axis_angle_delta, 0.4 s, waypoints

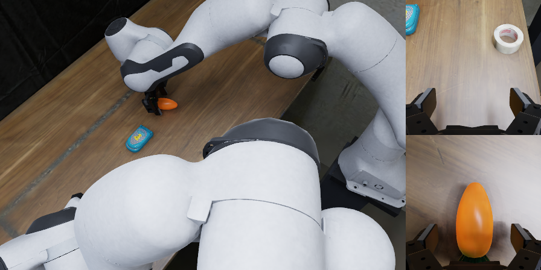R 639 -73 24, -25 -12 -96, -46 89 0, 77. L 437 313 139, 1 -65 -76, -100 -1 0, 76. Camera 110 414 986, 31 -42 -86, -81 -59 0

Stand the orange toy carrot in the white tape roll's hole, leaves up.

right position: 0.0 0.1 0.0; rotation: 0.74 0.60 -0.29 0.2; gripper: 7.7
left position: 0.1 -0.1 -0.2; rotation: 0.49 0.54 -0.68 0.3
